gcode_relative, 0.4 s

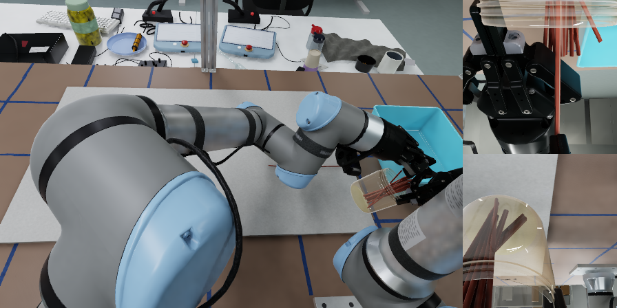R 291 -451 169, -1 86 -50, -100 -1 0, 4. L 335 -476 260, -11 -92 -38, 99 -12 0, 2. Camera 4 2 711, 61 -9 -79, -5 -100 7

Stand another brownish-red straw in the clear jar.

T1 G91 G1 X0.0 Y0.0 Z0.0 A0.0 B0.0 C0.0 S0.0
T2 G91 G1 X-2.4 Y9.4 Z-14.0 A-1.2 B0.0 C0.0 S0.4
